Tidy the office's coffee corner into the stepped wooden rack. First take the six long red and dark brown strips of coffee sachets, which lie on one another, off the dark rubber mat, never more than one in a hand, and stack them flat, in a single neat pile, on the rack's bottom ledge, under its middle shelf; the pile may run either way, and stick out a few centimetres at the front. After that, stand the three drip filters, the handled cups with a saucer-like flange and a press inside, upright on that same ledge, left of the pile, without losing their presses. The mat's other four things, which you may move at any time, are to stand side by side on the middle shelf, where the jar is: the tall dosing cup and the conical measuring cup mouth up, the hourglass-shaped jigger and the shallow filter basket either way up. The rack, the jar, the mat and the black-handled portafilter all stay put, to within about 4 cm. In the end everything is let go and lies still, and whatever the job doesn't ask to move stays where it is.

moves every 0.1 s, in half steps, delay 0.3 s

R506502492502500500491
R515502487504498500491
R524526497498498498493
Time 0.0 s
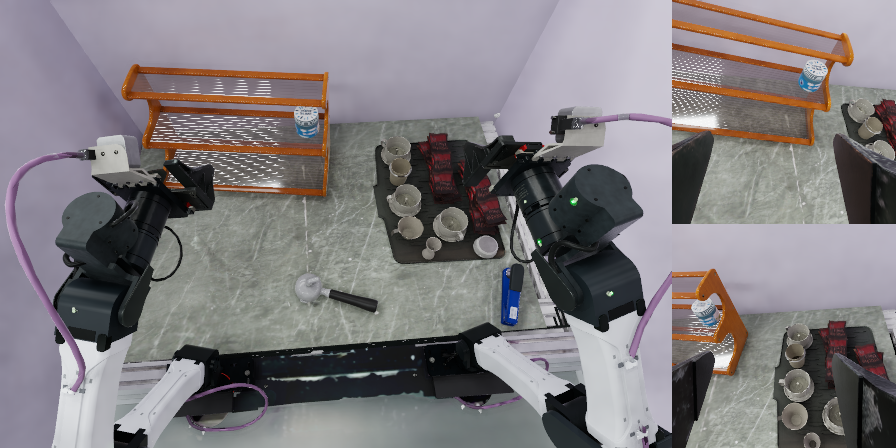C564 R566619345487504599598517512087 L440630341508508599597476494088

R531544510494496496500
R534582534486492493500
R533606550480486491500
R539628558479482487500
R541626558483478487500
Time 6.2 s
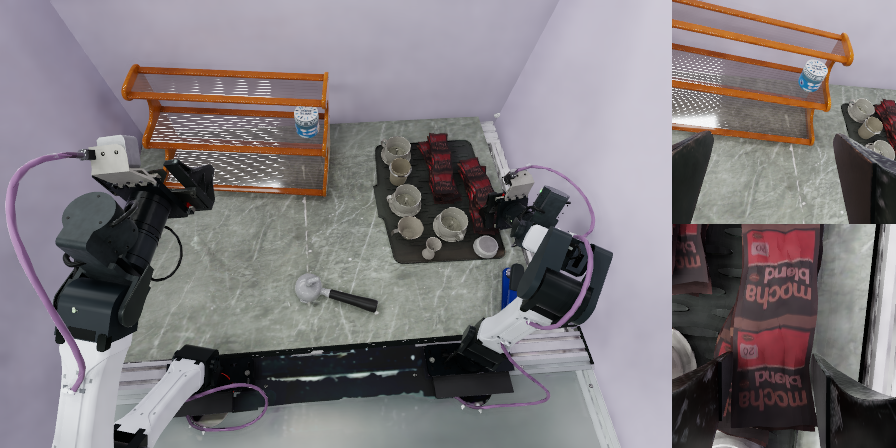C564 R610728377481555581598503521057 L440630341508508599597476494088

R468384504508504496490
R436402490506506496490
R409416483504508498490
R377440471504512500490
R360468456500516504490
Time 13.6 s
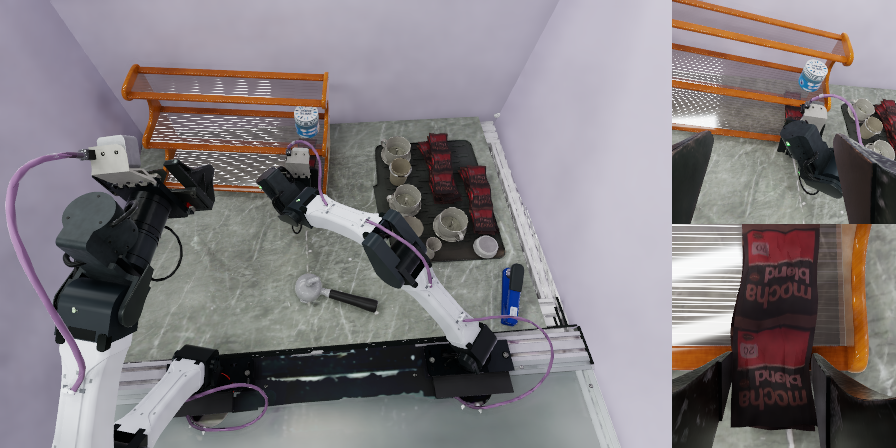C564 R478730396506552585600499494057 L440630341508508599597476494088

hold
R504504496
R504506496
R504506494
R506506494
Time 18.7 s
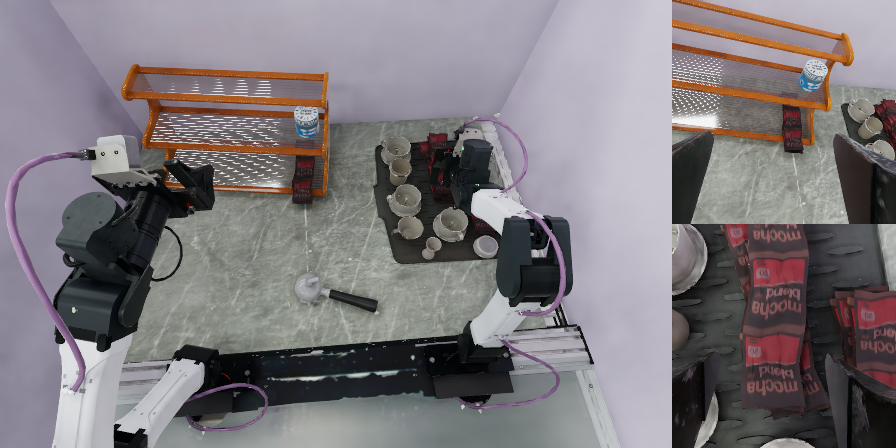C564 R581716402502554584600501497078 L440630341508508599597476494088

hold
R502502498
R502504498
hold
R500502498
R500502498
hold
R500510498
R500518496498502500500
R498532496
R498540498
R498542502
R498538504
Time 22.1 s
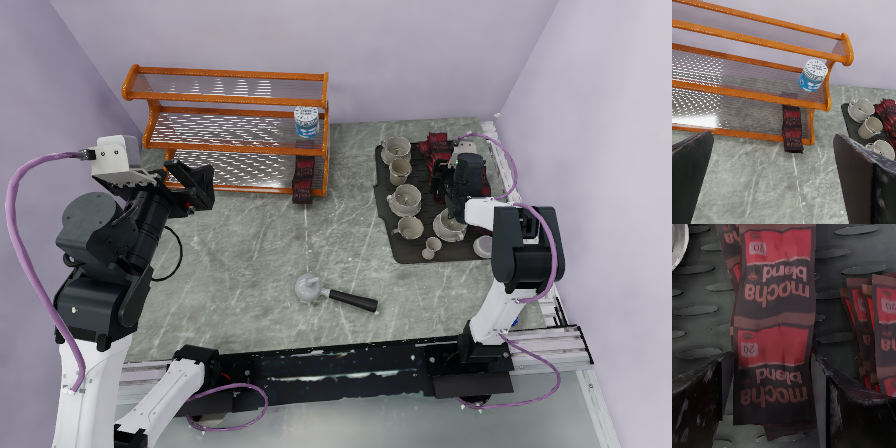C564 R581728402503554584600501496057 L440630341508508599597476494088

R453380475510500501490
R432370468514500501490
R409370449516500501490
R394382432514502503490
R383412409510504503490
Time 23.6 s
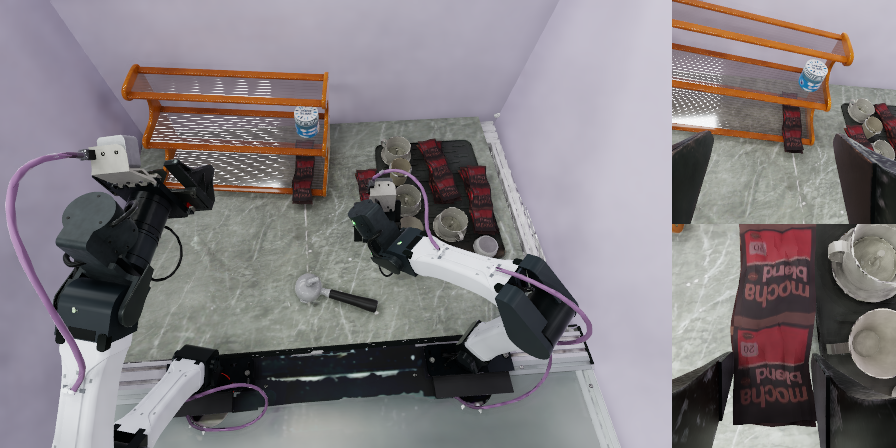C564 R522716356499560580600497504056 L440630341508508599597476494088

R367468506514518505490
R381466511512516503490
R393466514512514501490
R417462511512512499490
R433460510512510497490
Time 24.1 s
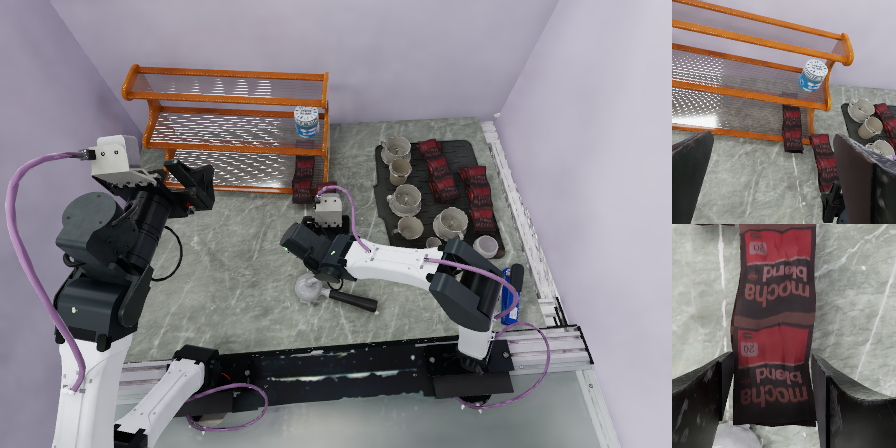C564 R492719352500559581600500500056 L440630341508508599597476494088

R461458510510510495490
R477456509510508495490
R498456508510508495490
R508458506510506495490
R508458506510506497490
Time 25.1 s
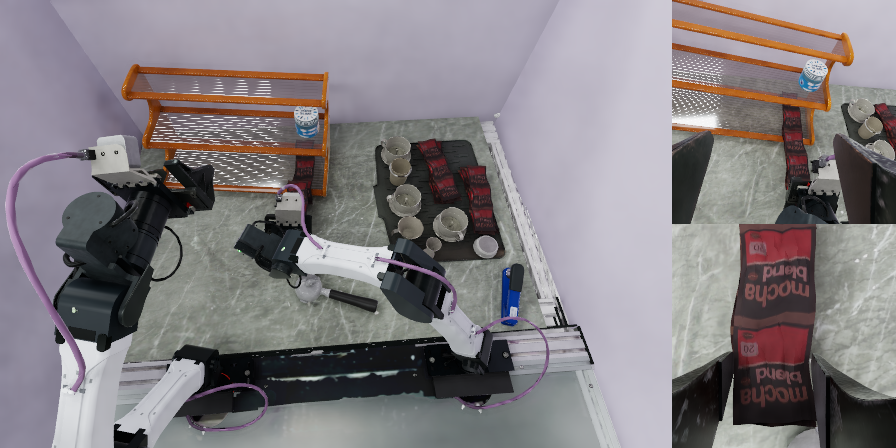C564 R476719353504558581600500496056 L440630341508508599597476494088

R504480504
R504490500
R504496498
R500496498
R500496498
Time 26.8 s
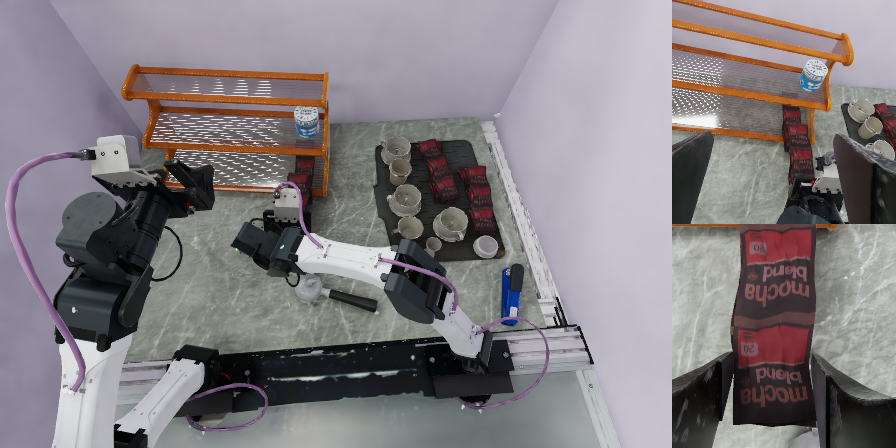C564 R476713354505555584600500494056 L440630341508508599597476494088

R498504500
R498504500
R496504500
R498504500
R498510508
R497516514
R500526532500502500490
R501536546
R504546572500504496490
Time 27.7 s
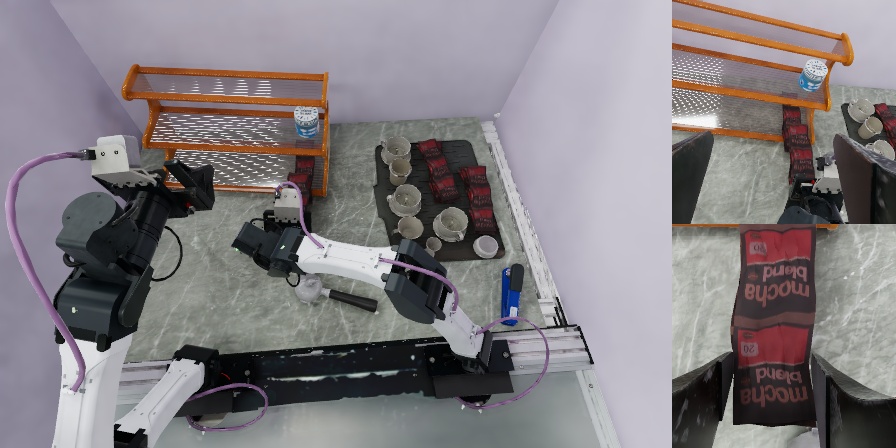C564 R476714355505554584600500495056 L440630341508508599597476494088

R508558597500504494490
R509568619498504492490
R502562630
R492540634
R486522633502498504490
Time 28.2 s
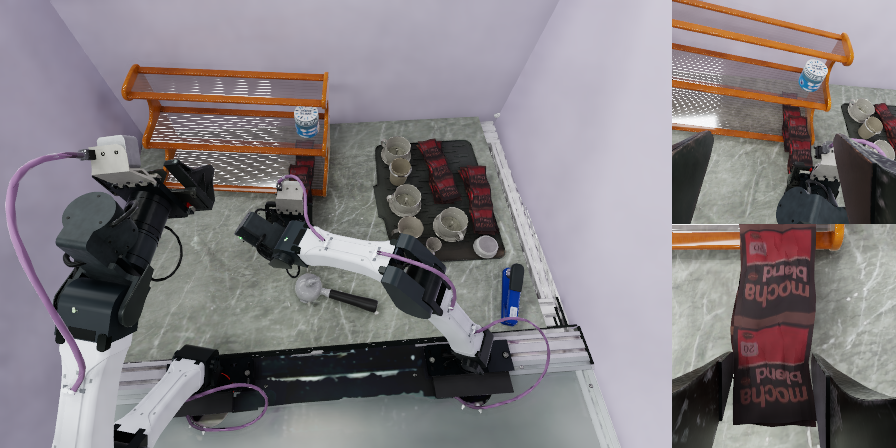C564 R478718365507553585600498492056 L440630341508508599597476494088

R485516617502496506490
R486520603502496504490
R487528579498494502490
R488532563498494502490
R490536541498494502490
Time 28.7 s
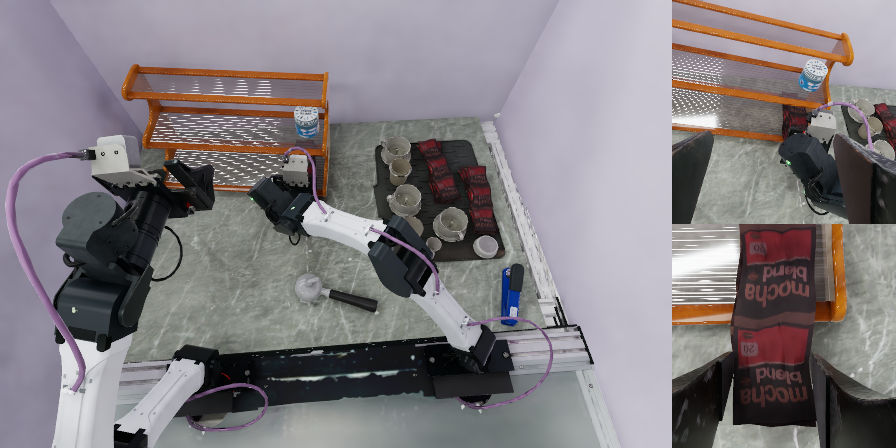C564 R479722388509552585599499490056 L440630341508508599597476494088

R490536529
R489528521
R489526519
R491524518
R493526518
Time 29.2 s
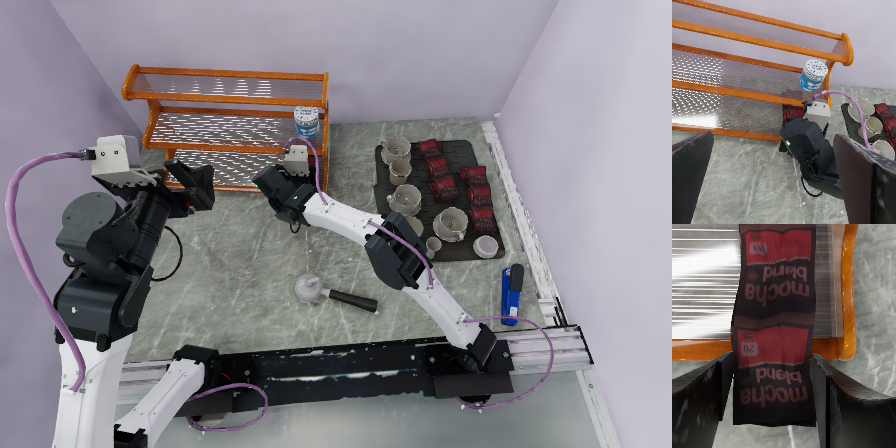C564 R478724394508552585600498492056 L440630341508508599597476494088

R493526518
R493526516
R495522516
R497512512
R500504506
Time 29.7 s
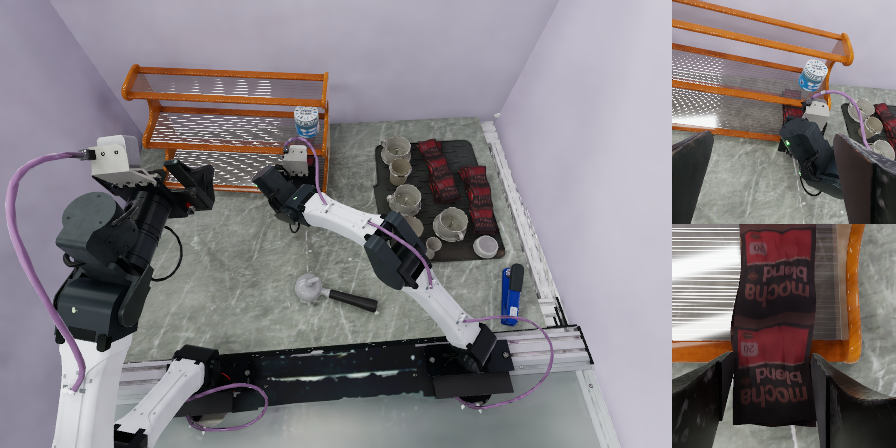C564 R478726394507552585600498493056 L440630341508508599597476494088

hold
hold
hold
hold
R500502498498500500523
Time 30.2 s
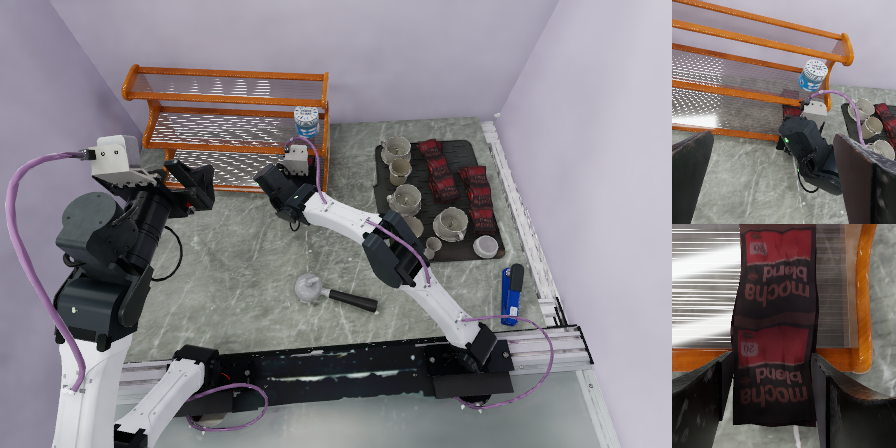C564 R477727396506552585600500493056 L440630341508508599597476494088

R500502498498500500523
R500502498498500500520
R502504496
R502484492500500500500
R501462488502500504500
R505448480
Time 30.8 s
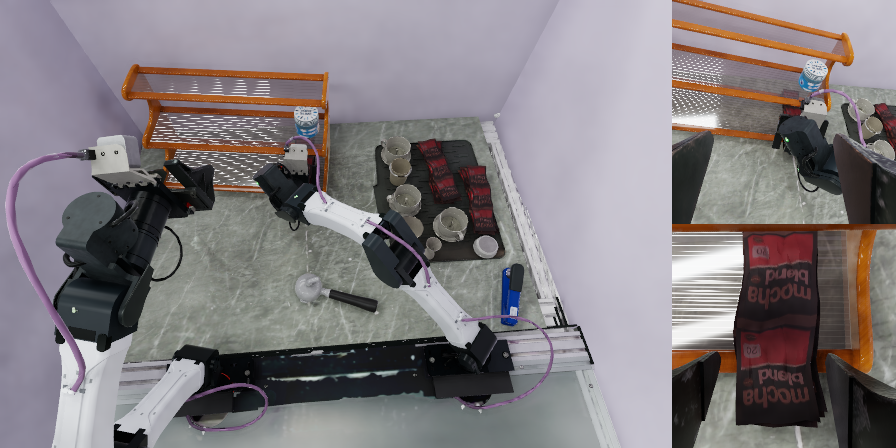C564 R477726396506552585600501493078 L440630341508508599597476494088

R510436473
R524416467502500502494
R538396464502500502494
R560376471
R576364476
R597356490
R618354505
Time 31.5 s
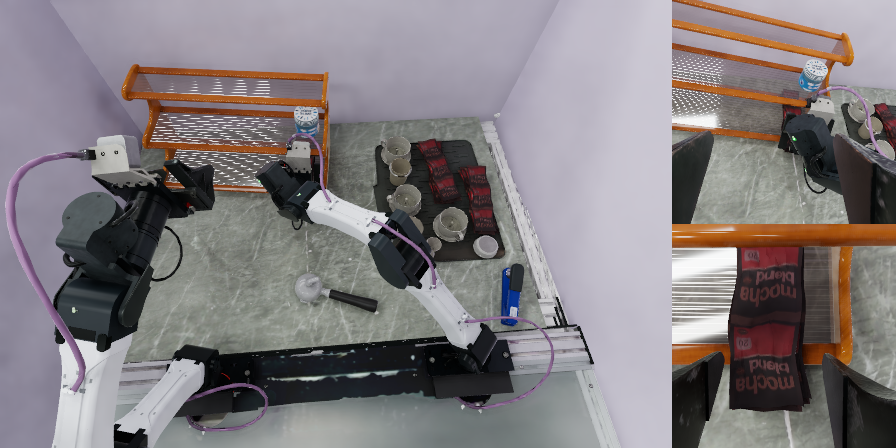C564 R481718394506552585600501493073 L440630341508508599597476494088

R632370508
R638390502494496494500
R637428484492492492500
R634454472492490492500
R637490458494490494500
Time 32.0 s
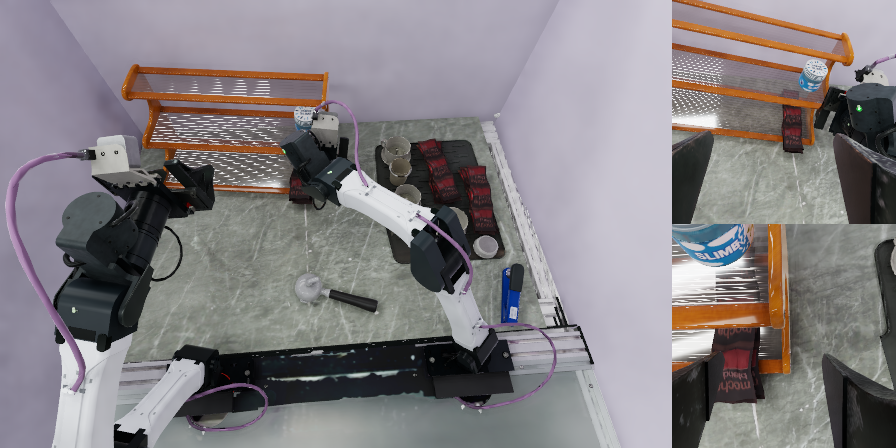C564 R500692397506549587599505490073 L440630341508508599597476494088

R635504456498490498500
R637518454502490502500
R637522456506490504500
R637526458508490506500
R637528458510490505500
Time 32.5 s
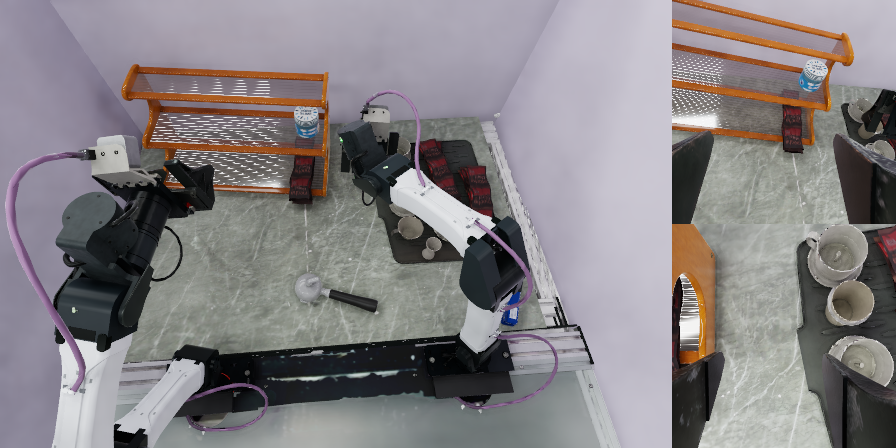C564 R529692390509555583600498490073 L440630341508508599597476494088

R634530462510488505500
R634532464510486505500
R634542470508486502500
R634550472506484502500
R630554476506482500500
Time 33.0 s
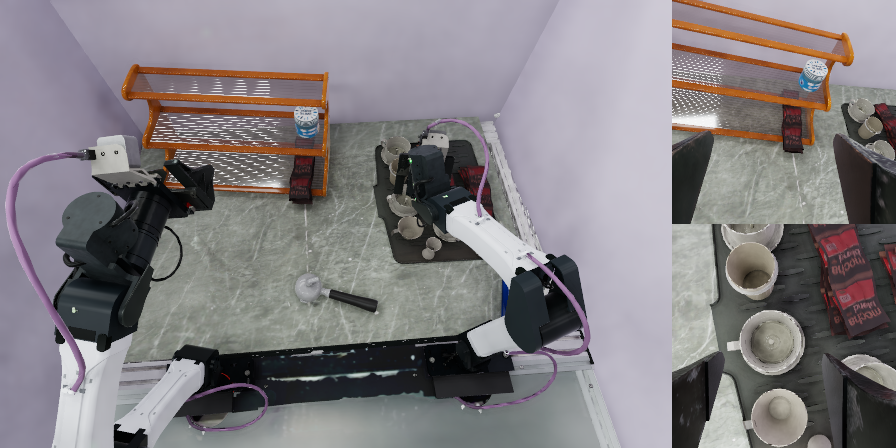C564 R565703380510557582599499488073 L440630341508508599597476494088

R627552479506480500500
R611540484508478500500
R595532491512478501500
R566532496510478501500
R546538497508478500500
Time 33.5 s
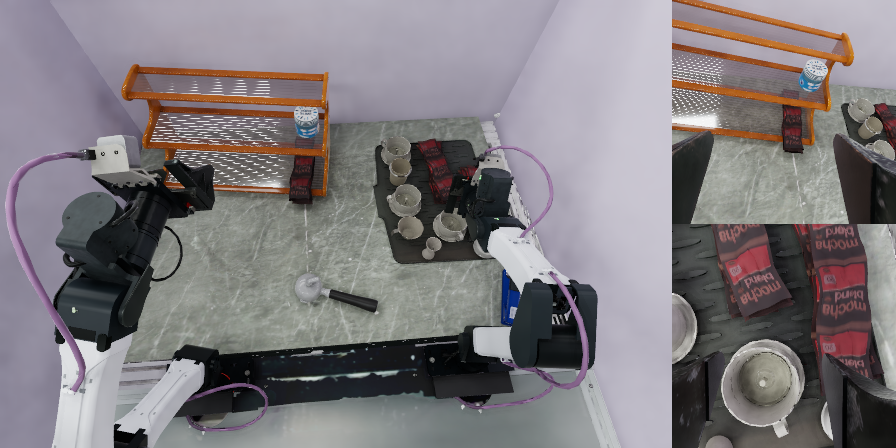C564 R595714375512559580599500485073 L440630341508508599597476494088

R520530497506478500500
R504520500508482498500
R490510501508484498500
R484506499508488498500
R486506497506490500500
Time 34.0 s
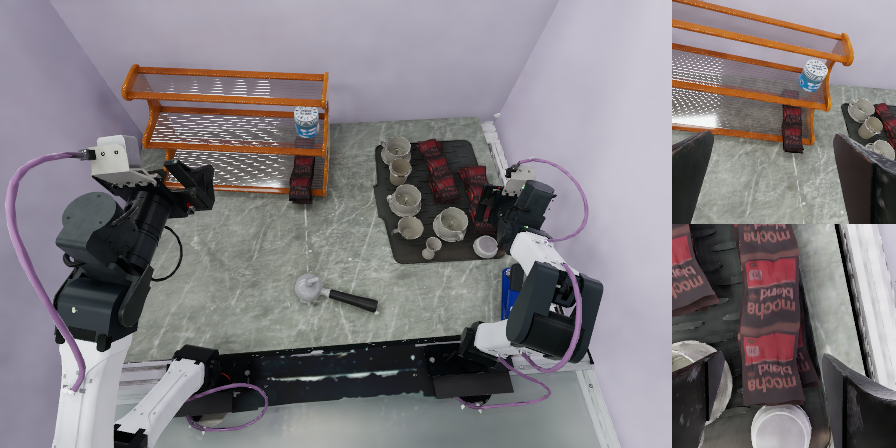C564 R608719374508557582599501490073 L440630341508508599597476494088

R486508495504492500500
R486508493502492502500
R488508493502494502500
R490508493
R494502496
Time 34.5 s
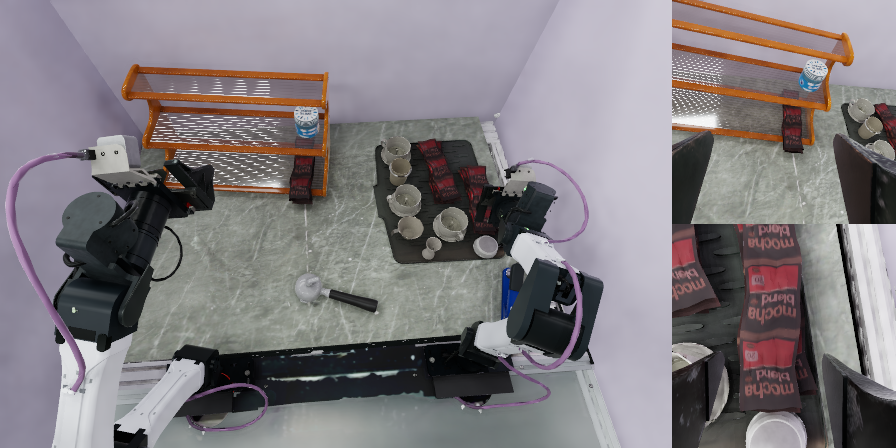C564 R607719374505555583600501493073 L440630341508508599597476494088

R498496500
R500494502
R500494500
R502496500
hold
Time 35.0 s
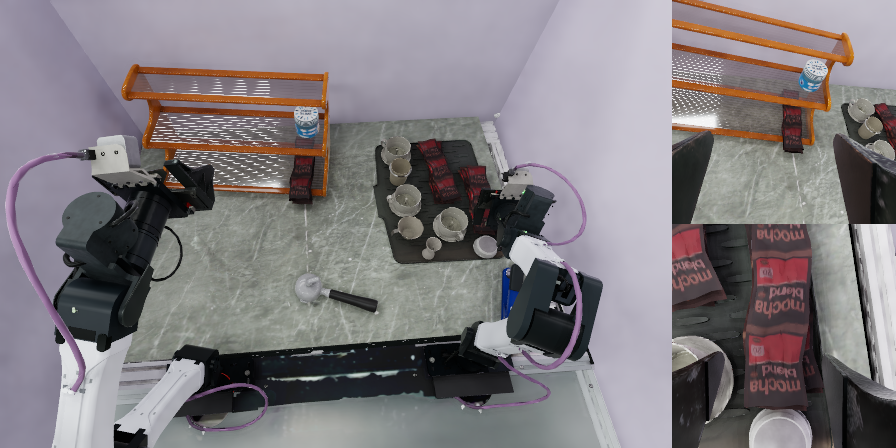C564 R606721374503555584600502495073 L440630341508508599597476494088

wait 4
R500500504
R502504506
R503514510
R503524514
R503540516
R503552514
R501558510
R502558508
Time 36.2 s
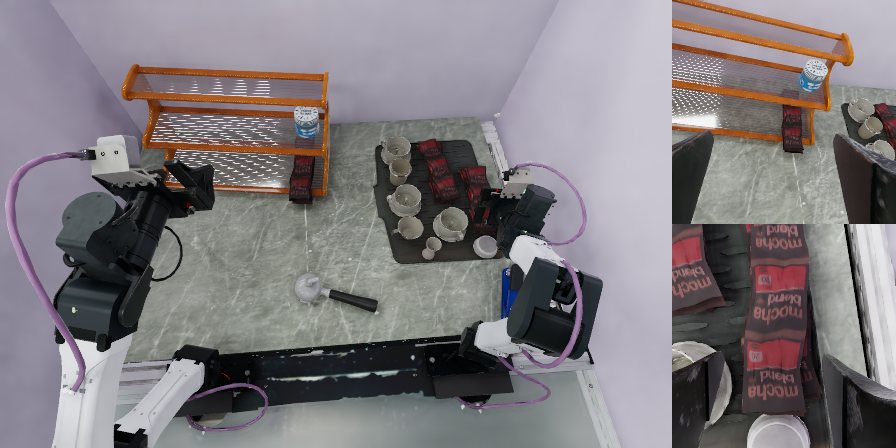C564 R607721375504553585600501495073 L440630341508508599597476494088

R502550508
R502542508
R502526508
R500516506
R500512504
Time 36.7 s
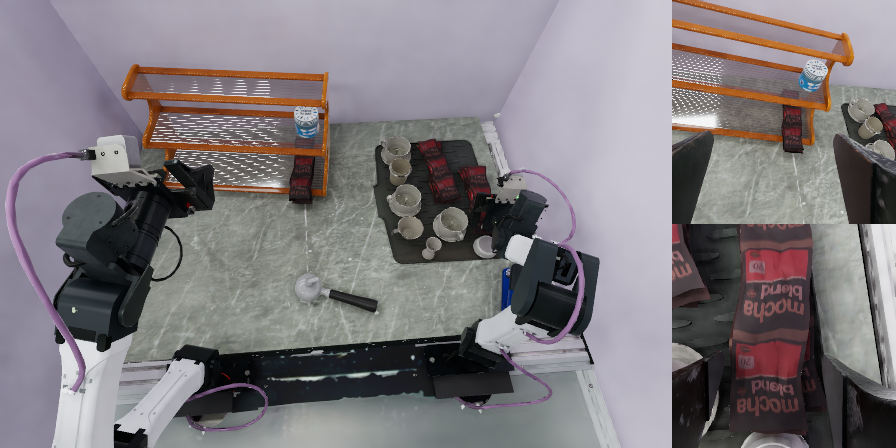C564 R607730376503555584600502495073 L440630341508508599597476494088

R498514500
R498516498
R498518498
R498518498
R498514498
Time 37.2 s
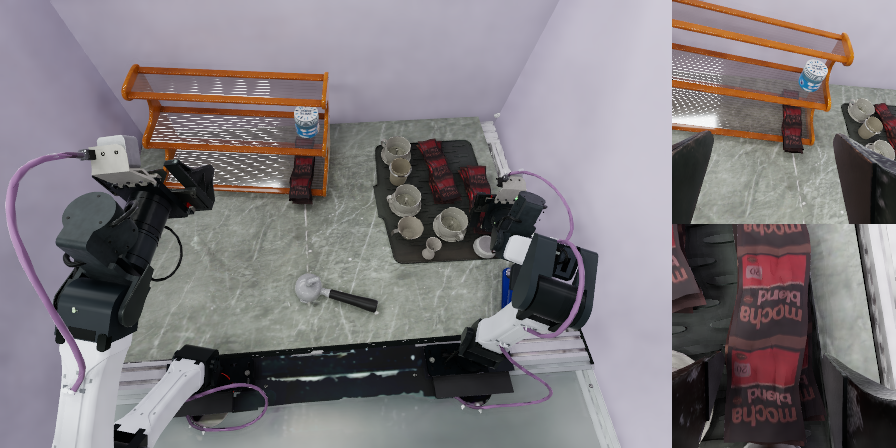C564 R608730377504553585600501495073 L440630341508508599597476494088

R498506498
hold
hold
hold
hold
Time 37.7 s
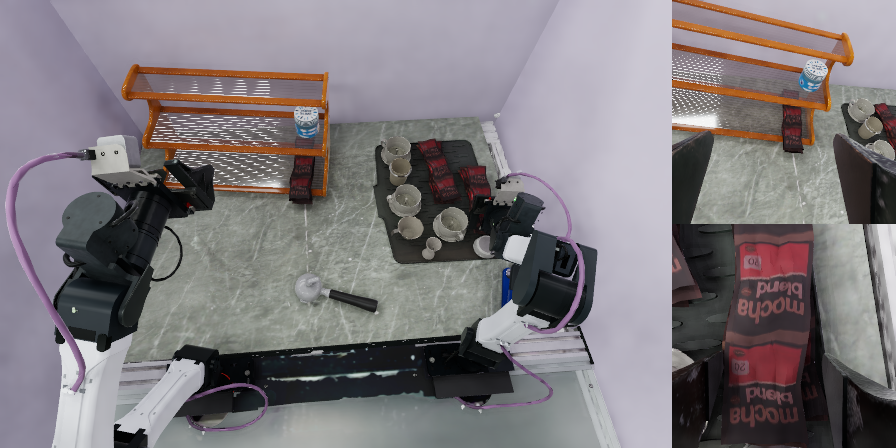C564 R607733377503555584600502495073 L440630341508508599597476494088

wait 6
R500498502500500500467
R500498502500500500467
R500498502500500500475
R498498500500500500483
R500480502504500500483
R500462504506500498483
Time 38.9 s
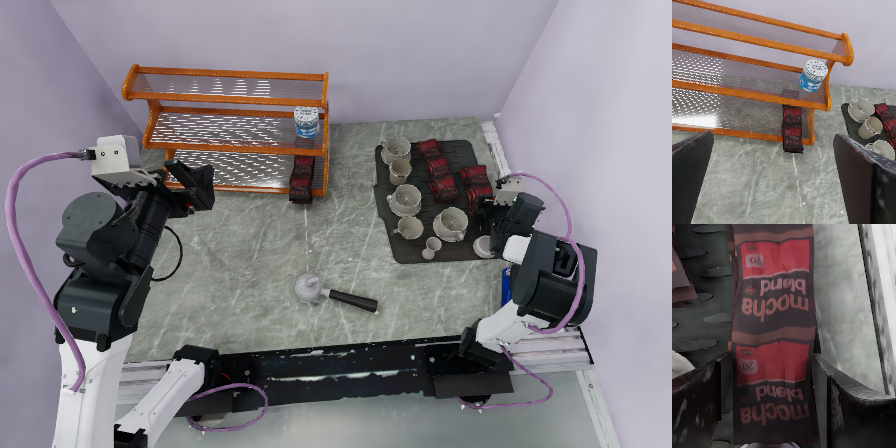C564 R608733377505554584600501494057 L440630341508508599597476494088

R500444504506500498490
R500430506506500498490
R500416508506500498490
R499406510506500498490
R484396505
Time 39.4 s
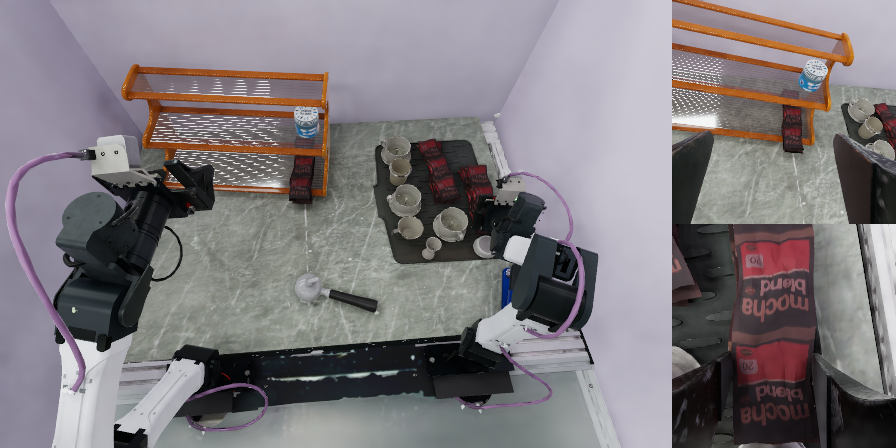C564 R608730375505555584600501494057 L440630341508508599597476494088

R468390496
R439398482
R422404469
R398420456500504502490
R383432443498506504490
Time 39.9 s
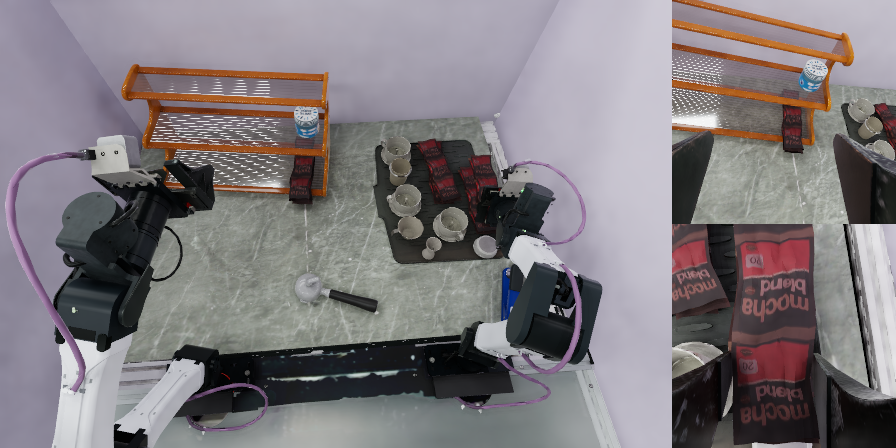C564 R601713373503552585600500497057 L440630341508508599597476494088

R369456440494510504490
R363480438490514503490
R365500446488518501490
R369504452490524499490
R372498470496528498490
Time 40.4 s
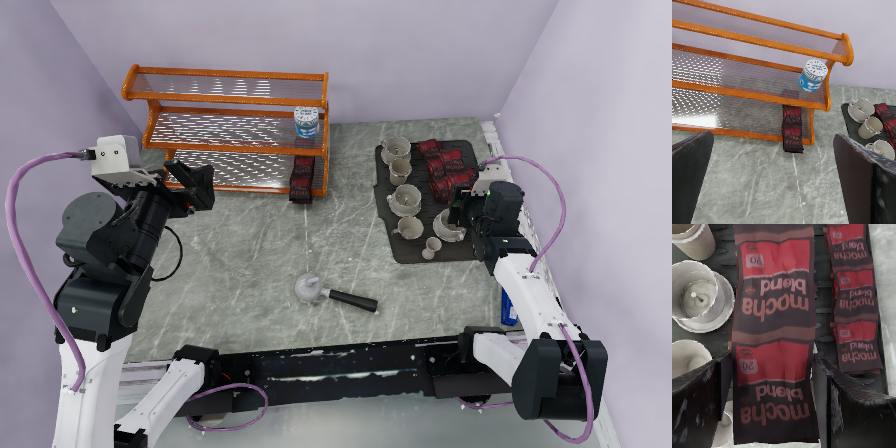C564 R575702364496552585600501504057 L440630341508508599597476494088

R368488488502530498490
R366486502508532498490
R363488508512532501490
R363490510514530501490
R363492512514528501490
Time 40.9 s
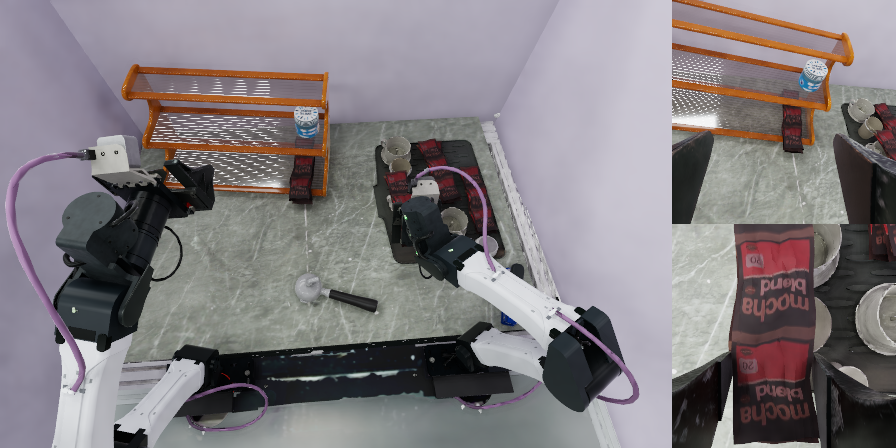C564 R541708355496561579600499506057 L440630341508508599597476494088

R367492516514526501490
R369494516514524501490
R373498517512522501490
R377502517512518499490
R389500516512516497490
